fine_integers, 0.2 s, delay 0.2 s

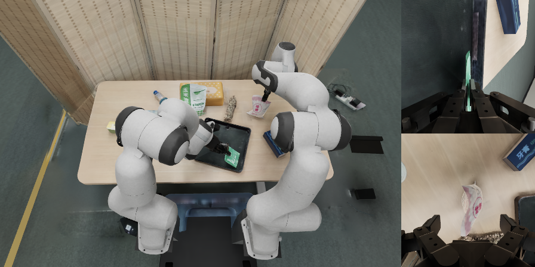R 638 -286 196, 0 0 -100, -93 36 0, 85. L 332 -86 77, -19 -73 -66, -15 -64 75, 3. Camera -147 50 1190, 47 1 -88, 4 -100 1
63773,-28573,19643,-17729,25925,-65,8467,33182,-8594,7713,22810,-2700,-1494,286

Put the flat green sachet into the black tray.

64371,-27962,20009,-18155,25631,-97,8468,33386,-8798,6832,22843,-2785,-1301,7
